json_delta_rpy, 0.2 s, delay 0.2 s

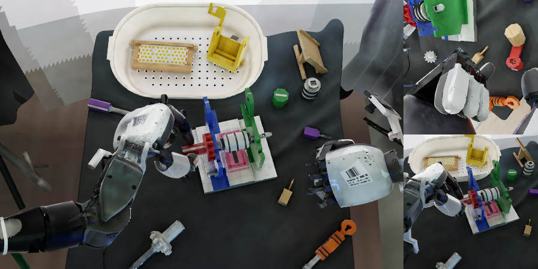R 399 -186 55, 15 5 -99, 39 -92 1, 42, tips 13 107 81, 16 39 87, 20 76 14, 36 76 4, 53 77 -6. L 416 73 83, 24 -91 -34, 95 29 -10, 17, tips 43 -92 60, 38 -47 63, 22 -65 6, 36 -66 -10, 51 -64 -22. Camera 148 15 843, 36 5 -93, 8 -100 -2

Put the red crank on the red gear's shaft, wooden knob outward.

{"right": {"position": {"x": 0.4, "y": 1.6, "z": -8.0}, "rotation": {"roll": -0.3, "pitch": 0.1, "yaw": 0.0}, "grip": 0.41}, "left": {"grip": 0.00}}
